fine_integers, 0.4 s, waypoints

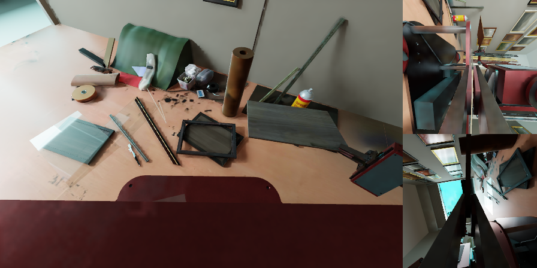R 350 -450 458, 68 72 -10, -17 3 -98, 5. L 151 360 347, 24 -97 -1, 0 -1 100, 2. Base. Camera 95 0 908, 56 -1 -83, 1 -100 1
35034,-44990,45809,-15179,7394,-4597,495,15101,36045,34700,15713,1903,1889,186,0,0,0

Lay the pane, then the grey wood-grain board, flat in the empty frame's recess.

35028,-44990,45810,-15191,7392,-4592,0,15696,37512,34713,15731,1921,1894,0,0,2,1
